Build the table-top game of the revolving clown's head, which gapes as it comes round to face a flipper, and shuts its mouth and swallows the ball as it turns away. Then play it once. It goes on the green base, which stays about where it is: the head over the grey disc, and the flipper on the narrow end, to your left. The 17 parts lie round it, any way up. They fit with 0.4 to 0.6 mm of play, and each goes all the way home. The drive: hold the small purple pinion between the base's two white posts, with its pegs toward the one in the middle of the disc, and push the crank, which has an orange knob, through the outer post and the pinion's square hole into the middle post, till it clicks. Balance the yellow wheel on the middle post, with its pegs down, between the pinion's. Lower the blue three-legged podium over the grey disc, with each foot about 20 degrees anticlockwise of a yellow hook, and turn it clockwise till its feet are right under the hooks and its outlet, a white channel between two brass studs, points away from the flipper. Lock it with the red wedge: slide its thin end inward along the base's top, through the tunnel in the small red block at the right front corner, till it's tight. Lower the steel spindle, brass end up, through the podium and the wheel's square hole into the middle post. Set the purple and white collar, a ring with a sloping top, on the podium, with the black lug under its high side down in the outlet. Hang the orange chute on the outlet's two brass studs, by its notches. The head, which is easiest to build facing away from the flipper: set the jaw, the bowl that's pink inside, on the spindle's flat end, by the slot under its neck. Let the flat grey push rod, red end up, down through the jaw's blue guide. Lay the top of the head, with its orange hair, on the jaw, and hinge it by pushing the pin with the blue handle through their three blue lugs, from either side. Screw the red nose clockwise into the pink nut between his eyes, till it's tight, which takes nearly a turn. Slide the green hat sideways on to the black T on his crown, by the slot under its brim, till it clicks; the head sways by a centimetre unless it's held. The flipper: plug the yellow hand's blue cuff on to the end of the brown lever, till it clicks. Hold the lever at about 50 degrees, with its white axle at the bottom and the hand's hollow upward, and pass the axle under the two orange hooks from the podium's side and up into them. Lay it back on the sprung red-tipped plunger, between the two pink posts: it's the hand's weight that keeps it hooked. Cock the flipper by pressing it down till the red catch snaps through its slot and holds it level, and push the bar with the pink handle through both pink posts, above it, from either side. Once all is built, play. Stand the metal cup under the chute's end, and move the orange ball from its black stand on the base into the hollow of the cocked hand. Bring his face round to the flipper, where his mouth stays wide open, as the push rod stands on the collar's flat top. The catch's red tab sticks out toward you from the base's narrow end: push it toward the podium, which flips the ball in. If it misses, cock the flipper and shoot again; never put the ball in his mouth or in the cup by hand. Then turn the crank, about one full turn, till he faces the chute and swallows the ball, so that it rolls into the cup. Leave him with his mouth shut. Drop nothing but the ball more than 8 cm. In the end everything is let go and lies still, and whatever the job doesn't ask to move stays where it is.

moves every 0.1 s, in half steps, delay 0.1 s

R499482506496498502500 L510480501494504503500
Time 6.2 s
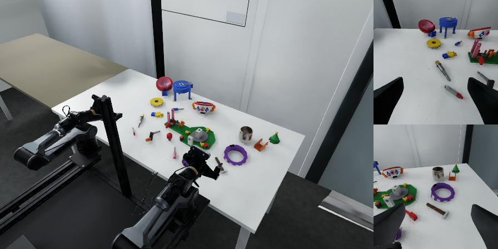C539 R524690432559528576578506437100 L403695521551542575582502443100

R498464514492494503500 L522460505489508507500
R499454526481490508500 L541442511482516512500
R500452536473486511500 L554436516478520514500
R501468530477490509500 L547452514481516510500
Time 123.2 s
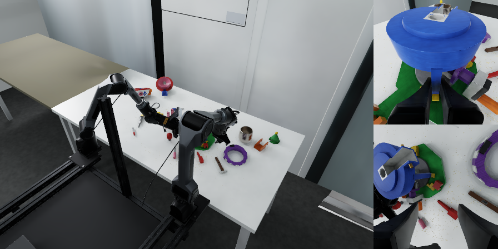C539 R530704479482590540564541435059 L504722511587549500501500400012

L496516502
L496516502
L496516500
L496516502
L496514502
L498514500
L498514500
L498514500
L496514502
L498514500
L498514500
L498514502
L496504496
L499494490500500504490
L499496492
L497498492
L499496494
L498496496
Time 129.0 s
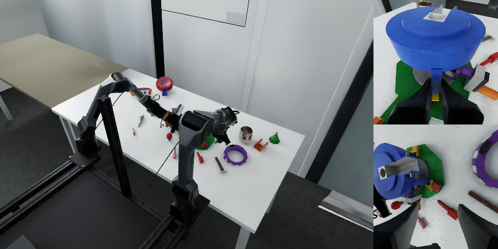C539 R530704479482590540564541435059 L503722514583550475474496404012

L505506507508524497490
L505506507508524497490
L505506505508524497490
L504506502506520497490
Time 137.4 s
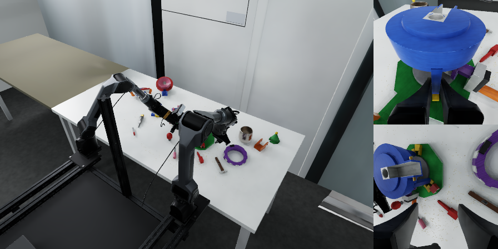C539 R530704479482590540564541435059 L504724515582550472467502406012

L498506496
L498504496
L498504496
L498504496
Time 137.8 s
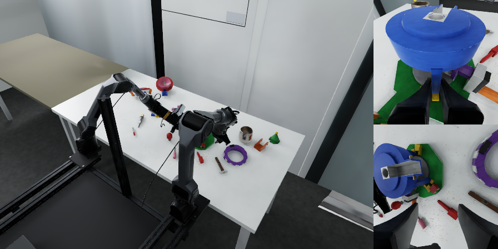C539 R530704479482590540564541435059 L504724515582550473468501405012

L498504498
L498504498
L498504498
L498504498
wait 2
L500502504500504502490
L499504508498508504490
L499504510500512504490
L501504510500514502490
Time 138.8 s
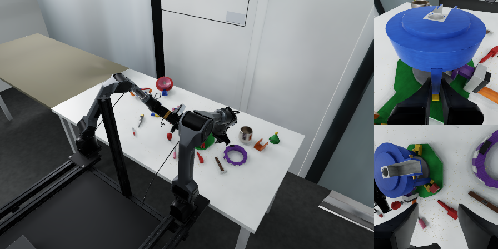C539 R530704479482590540564541435059 L504724515581551471466500406012

L501504508500514500490
L501504510500514500490
L501504510500514500490
L501504510500514500490
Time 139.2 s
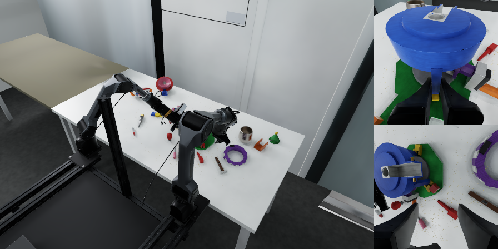C539 R530704479482590540564541435059 L505724516578551465460500409012

L501504510500512500490
L501504508500512500490
L501504508500510500490
L499504506500506500490
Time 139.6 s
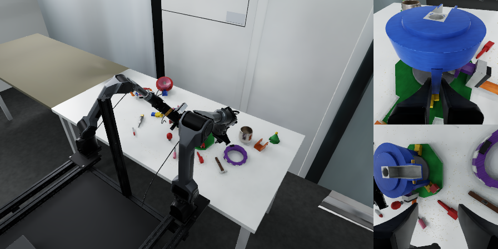C539 R530704479482590540564541435059 L505724517576551461454500411012

L499504506
L500504504
L500504504
L500504504
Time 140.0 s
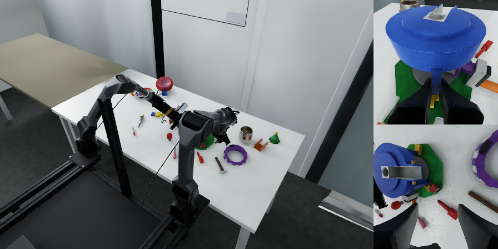C539 R530704479482590540564541435059 L505724517576551460453500412012

L500502504
hold
hold
hold
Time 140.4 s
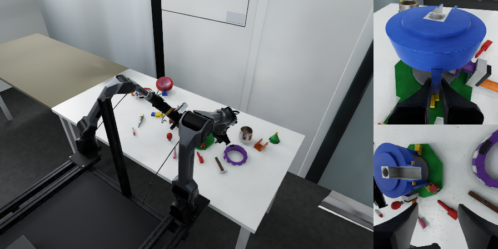C539 R530704479482590540564541435059 L505724517576551459453500412012

hold
L500502502500502500490
L500502504500506500490
L502502504500508500490
L502502504500510500490
L502502504500510498490
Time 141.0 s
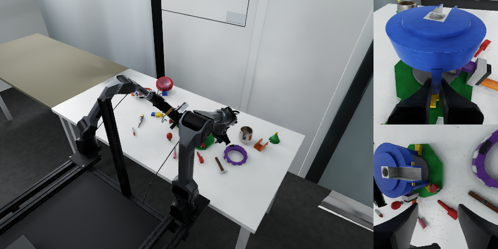C539 R530704479482590540564541435059 L505724517574551456449499414012

L502502504498510498490
L502500504498510498490
L502500504500510498490
L500502502500508498490
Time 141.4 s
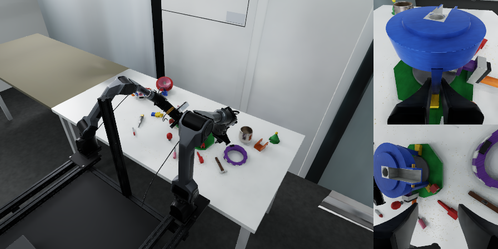C539 R530704479482590540564541435059 L505724518572550452445499417012

hold
hold
hold
hold
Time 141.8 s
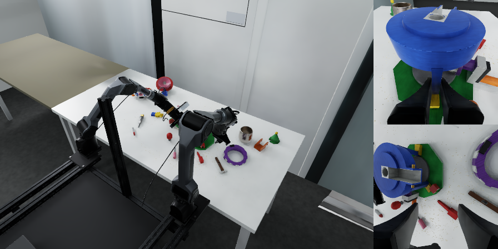C539 R530704479482590540564541435059 L506724518572549451444498417012

R501476492500496498500
R504454486500494496500
R497456477501480490500
R487470470498468484500
R484494468497460477500
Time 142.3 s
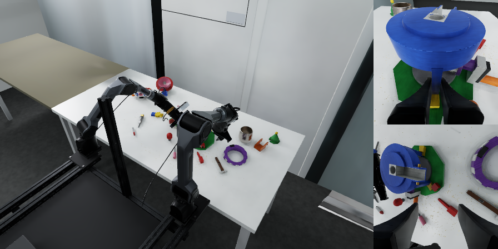C539 R530697477484590540571539441059 L506724518572549451444498417012

R481508470497456475500
R477522471495454477481
R477526473497454477481
R481528476497454477491
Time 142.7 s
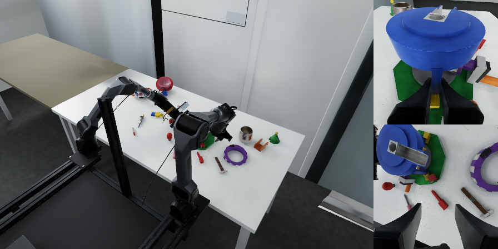C539 R527699472486593534587528459041 L506724518572549451444498417012

R483528476499454478500
R482530478499454478500
R482532478499452478500
R482532480499452478500
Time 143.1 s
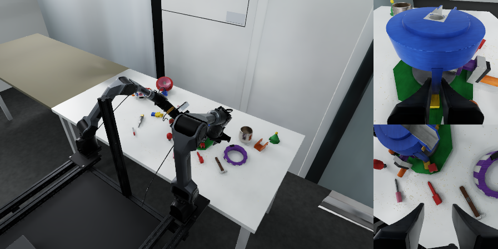C539 R524704468488595530597518482041 L506724518572549451444498417012

R482534480499452478500
R482536480499452478500
R482540482498452480500
R484544486498456482500
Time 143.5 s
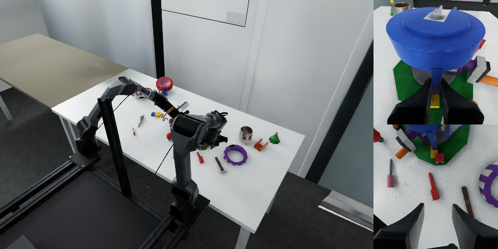C539 R521709466491596527599507508041 L506724518572549451444498417012

R485544490500460484500
R487542494499468488500
R490540497497478492500
R494536499496488496500
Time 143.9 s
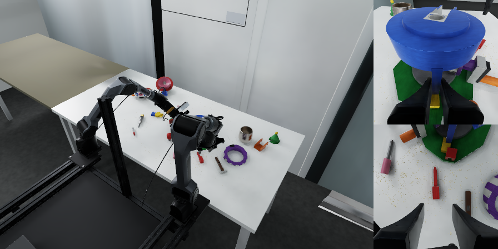C539 R519715465494596526596499526041 L506724518572549451444498417012

R494532499496494498500
R494528499
R494528499498496500500
R494528499
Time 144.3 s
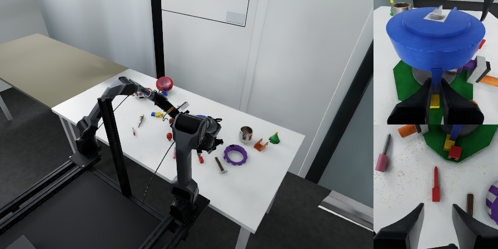C539 R519718465495597526596498528041 L506724518572549450444498417012

R494526499498496500500
R492520497
R492514497
R492512497
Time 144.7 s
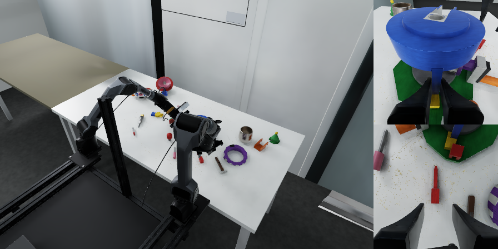C539 R519720466495597526595497530041 L506724518572549450444498417012

R494510497
R494510497
R494510497
R494508497
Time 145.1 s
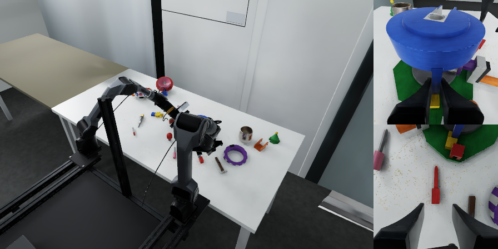C539 R519721466495597525595497530041 L506724518572549450444498417012

R496506498
hold
hold
hold
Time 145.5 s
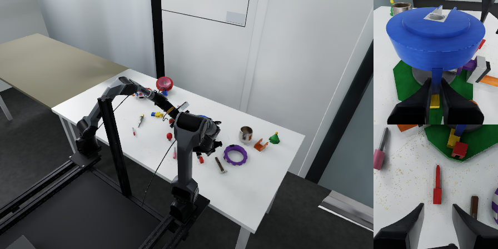C539 R519721465494597525595498530041 L506724518572549450444498417012

hold
R498518502498498500500
R495532505496498500500
R495534505
R497530506
R499526506
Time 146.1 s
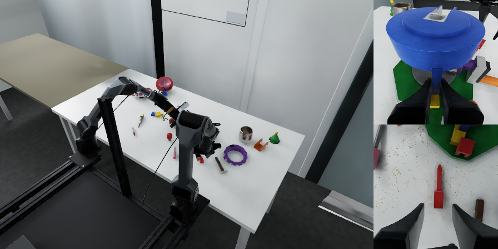C539 R518727466494597523595499531041 L506724518572549450444498417012

R499522506
R499518506
R500512504
R498512504
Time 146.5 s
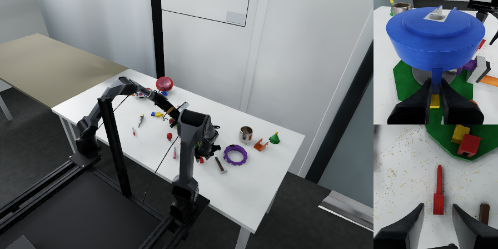C539 R518730467494597523595498531041 L506724518572549450444498417012

R498514504
R498516504
R500510504
R500504502500500498466
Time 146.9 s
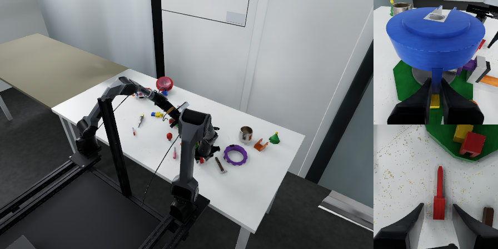C539 R517732467494597523595498531041 L506724518572549450444498417012

R500502502500500498466
R500500500500500500482
R502500498500500500492
R500500498498500500492
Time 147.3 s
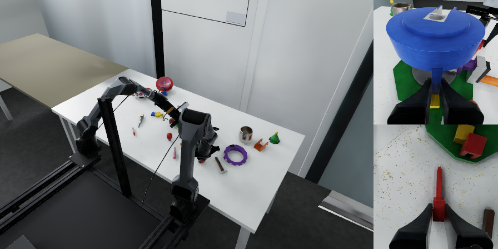C539 R517733468495597523595498531015 L506724518572549450444498417012

R500500500498500500492
hold
hold
hold
hold
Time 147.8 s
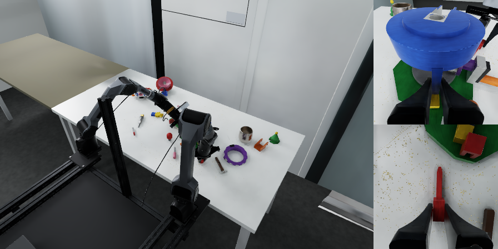C539 R517733468495597523595498531015 L506724518572549450444498417012

R502476502
R502452502502502502490
R509436495502512500490
R518428488502524496490
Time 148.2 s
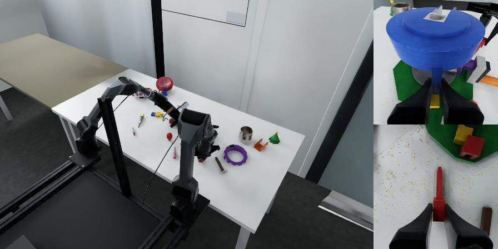C539 R517728467494597522595499530015 L506724518572549450444498417012

R525458489502534496490
R529486495504538496490
R522500501504528496490
R515502510504518496490
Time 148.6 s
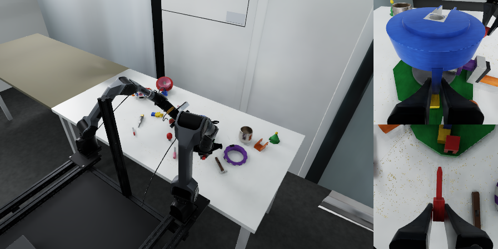C539 R520724466499597522599498513015 L506724518572549450444498417012

R509504513504510496490
R504506517502506498490
R504506519
R503506523
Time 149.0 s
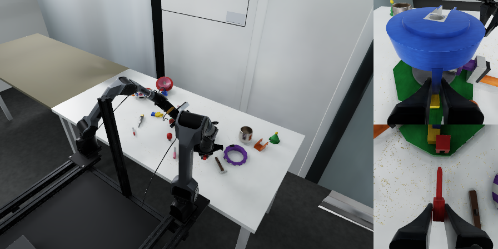C539 R521726467501598522600497508015 L506724518572549450444498417012

R503504525
R504502521506502497490
R504498515506502497490
R505496511
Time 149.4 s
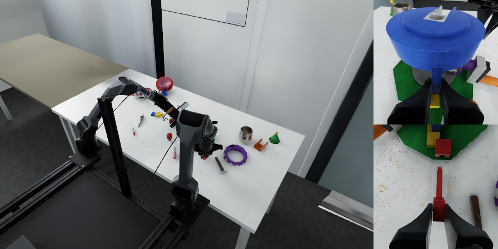C539 R521727469502597523600497508015 L506724518572549450444498417012

R503496508
R501496506
R502498504
R502498504
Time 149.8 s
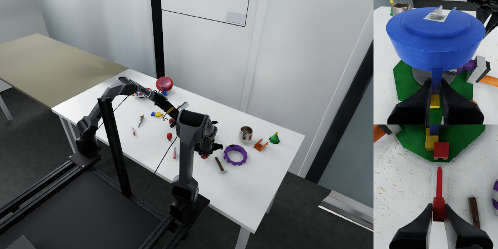C539 R521727470502597524600496508015 L506724518572549450444498417012

hold
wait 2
R499500506
R499500512498500502490
R500500518
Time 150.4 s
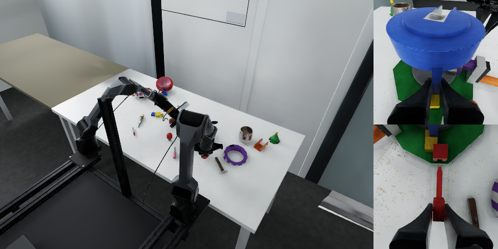C539 R521727470503597524600496508015 L506724518572549450444498417012

R500500518
R497502512
R498502504
hold
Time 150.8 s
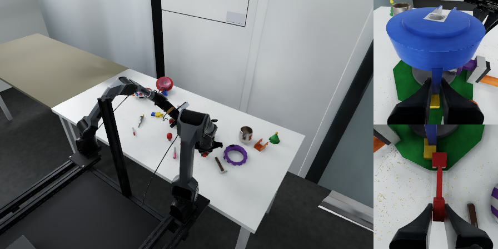C539 R521727473502597524600497507015 L506724518572549450444498417012

hold
hold
hold
hold
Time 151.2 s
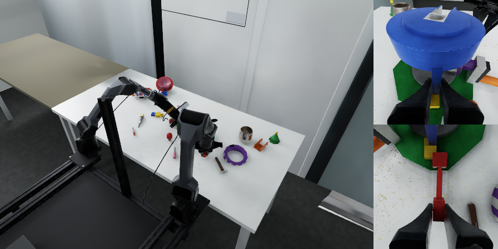C539 R521727473502597523600497507015 L506724518572549450444498417012

hold
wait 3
R500506504
R499512506500498500490
R501512506
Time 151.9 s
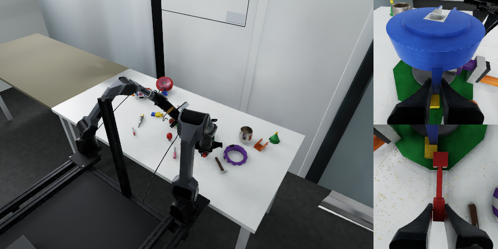C539 R521728473501598522600497508015 L506724518572549450444498417012

R503508506
R502508500
R500508500
R500506504
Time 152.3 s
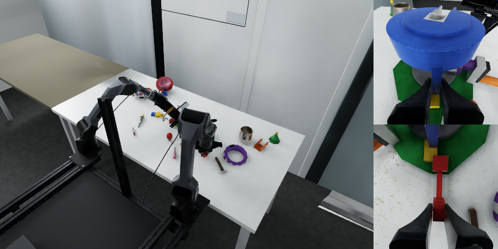C539 R521729474502597523600496509015 L506724518572549450444498417012

R499504508
R499502510
R500504504
R500504496
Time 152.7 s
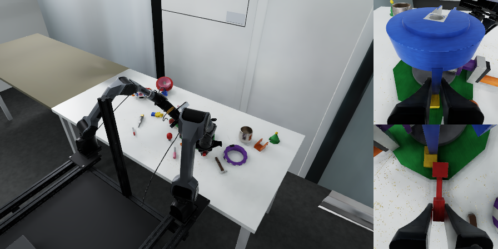C539 R521729477502597524599496509015 L506724518572549450444498417012

R499504492
R499504492
R499504492
R499504490
R499502492
R499502492
R499502492
R499502494
R499502494
R499502494
R498502496
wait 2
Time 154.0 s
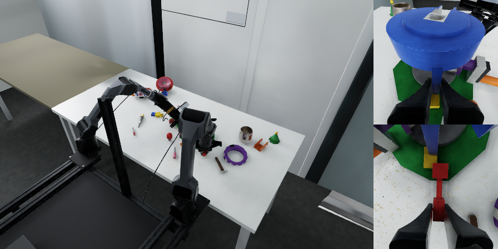C539 R521729477502597523600496508015 L506724518572549450444498417012

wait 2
R499500510
R500500520
R499500528
R500498532
R499500528
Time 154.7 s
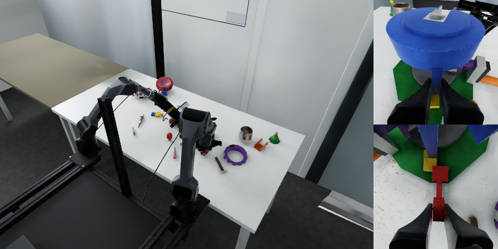C539 R521729479501597523600497508015 L506724518572549450444498417012

R499498526
R499496524502498498490
R501496524
R501494526
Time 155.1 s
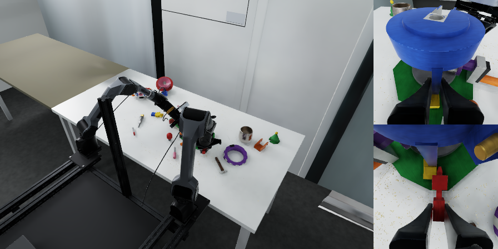C539 R521729481501597522600497508015 L506724518572549450444498417012

R501494526504498496490
R501494524
R501494524504498496490
R501494524506498497490
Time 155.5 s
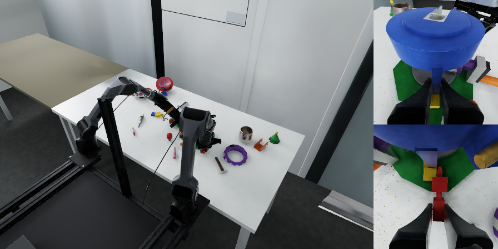C539 R521729481501598521600497508015 L506724518572549450444498417012

R501494524506498497490
R501494524506498497490
R501494524506498497490
R501494524506498497490
R501494522506498497490
